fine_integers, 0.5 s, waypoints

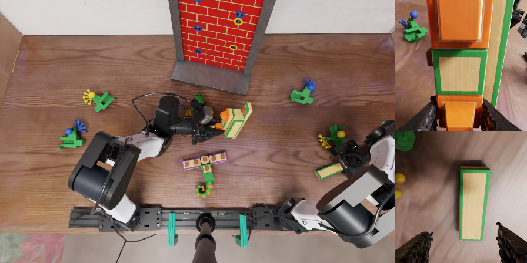R 171 -436 74, 3 -1 -100, -91 -41 -2, 53. L 280 -44 131, 4 -98 -21, -98 -9 20, 30. Camera 0 21 873, 34 1 -94, 0 -100 -1
17059,-43556,7351,-26355,16999,-495,5330,28026,-4390,13086,15026,-11665,9923,3043

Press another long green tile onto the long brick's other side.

16025,-43311,6662,-26168,17360,29,5382,30469,-3732,13749,13440,-15400,13885,1970
